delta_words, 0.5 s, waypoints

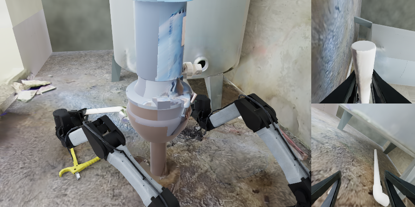R 152 624 1108, -31 7 95, 80 -51 31, 82. L -338 620 994, 26 2 96, -17 -98 7, 25. Camera 748, 0 50 87, 100 0 0

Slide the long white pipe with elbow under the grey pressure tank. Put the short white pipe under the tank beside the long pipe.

R left 119 up 17 near 87 tipaway 31 ccw 21 tipright 30 open 1 L left 1 up 2 tipaway 0 close 25
